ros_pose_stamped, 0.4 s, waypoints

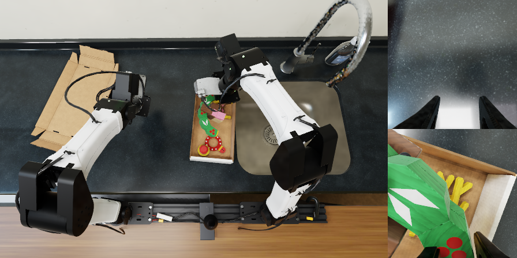R 390 -76 119, 10 22 -97, 97 22 15, 28. L 388 208 76, 48 6 -87, -18 -97 -16, 38. Camera 90 1 780, 26 1 -96, 0 -100 -1
right_pose: {position: {x: 0.3899, y: -0.0757, z: 0.1188}, orientation: {x: -0.615, y: -0.780, z: -0.116, w: 0.029}}
right_gripper: {position: 0.0278}
left_pose: {position: {x: 0.3881, y: 0.2076, z: 0.0756}, orientation: {x: -0.962, y: 0.108, z: -0.244, w: 0.058}}
left_gripper: {position: 0.0383}

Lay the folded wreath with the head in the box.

right_pose: {position: {x: 0.3722, y: -0.0918, z: 0.1028}, orientation: {x: -0.525, y: -0.851, z: 0.011, w: -0.014}}
right_gripper: {position: 0.0170}
left_pose: {position: {x: 0.3838, y: 0.2488, z: 0.0700}, orientation: {x: -0.957, y: 0.108, z: -0.159, w: 0.216}}
left_gripper: {position: 0.0374}
